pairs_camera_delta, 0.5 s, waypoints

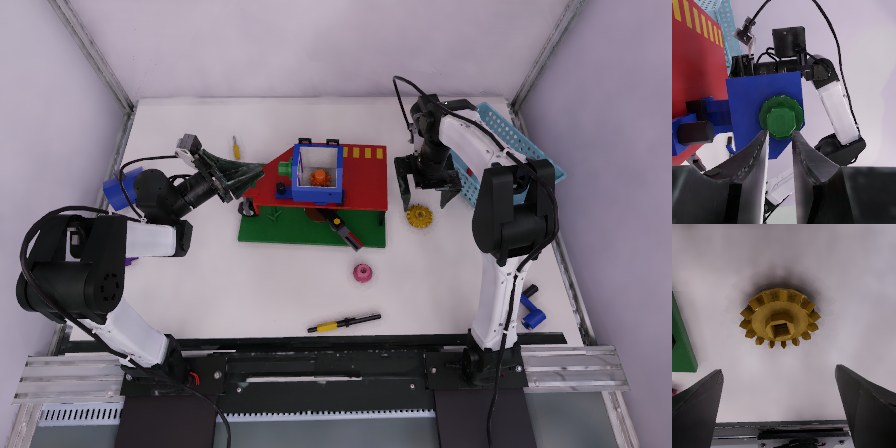R 209 -51 895, 0 47 88, 99 -9 4, 84. L -165 -110 767, 78 -59 22, -3 -39 -92, 15. Camera 837, 1 -47 -88

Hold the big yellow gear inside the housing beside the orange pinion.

R: position x=+1 y=+17 z=+34 rotation rx=-0.6 ry=-0.9 rz=+0.0 grip=+1 | L: position x=+0 y=+0 z=+0 grip=+1
